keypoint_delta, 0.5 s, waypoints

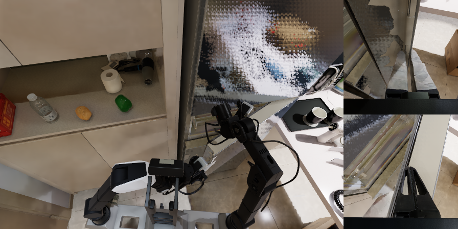R 291 686 428, 49 64 59, 76 1 -65, 0. L 169 834 291, 81 27 53, 55 1 -84, 9. Camera 1048, 0 82 57, 100 1 0

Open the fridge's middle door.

R500500500500500500500500500 L524500470494500511503500496
